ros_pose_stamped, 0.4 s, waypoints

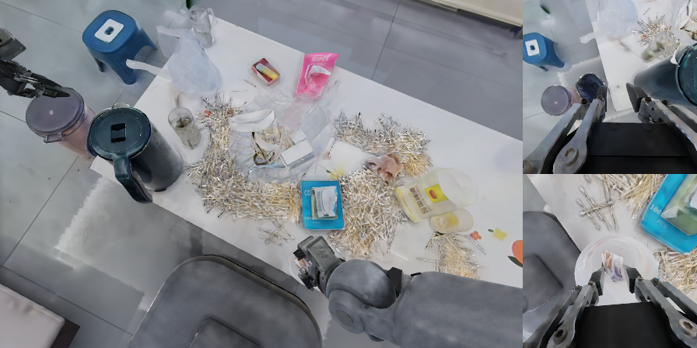R 247 -89 38, 5 12 -99, 90 -44 -1, 38. L 328 609 250, 41 -12 -91, -27 -96 0, 33. Camera 213 32 753, 27 14 -95, 45 -89 0
right_pose: {position: {x: 0.2475, y: -0.0888, z: 0.0383}, orientation: {x: -0.847, y: -0.528, z: -0.056, w: 0.038}}
right_gripper: {position: 0.0377}
left_pose: {position: {x: 0.3283, y: 0.6088, z: 0.2495}, orientation: {x: 0.967, y: -0.134, z: 0.214, w: 0.030}}
left_gripper: {position: 0.0331}

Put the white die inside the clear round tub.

right_pose: {position: {x: 0.2493, y: -0.0930, z: 0.1182}, orientation: {x: -0.849, y: -0.525, z: -0.055, w: 0.038}}
right_gripper: {position: 0.0378}
left_pose: {position: {x: 0.3286, y: 0.6086, z: 0.2496}, orientation: {x: 0.967, y: -0.134, z: 0.214, w: 0.030}}
left_gripper: {position: 0.0323}
